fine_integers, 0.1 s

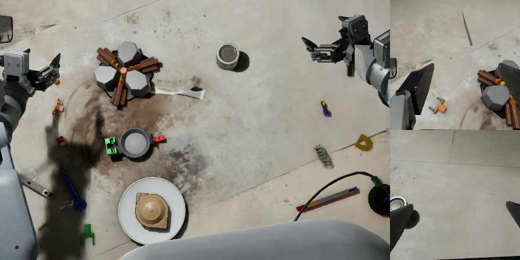R 519 -332 228, 75 30 -58, 37 -93 1, 101. L 542 308 232, 78 -26 -57, -29 -96 3, 71. Camera 117 19 1204, 20 -3 -98, -14 -99 0
51908,-33224,22754,-26067,-5111,-13363,10140,54228,30776,23181,26212,-3735,13629,7114

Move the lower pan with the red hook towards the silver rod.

49230,-34078,21294,-25852,-6296,-12917,10140,54259,30750,23216,26212,-3735,13629,6962
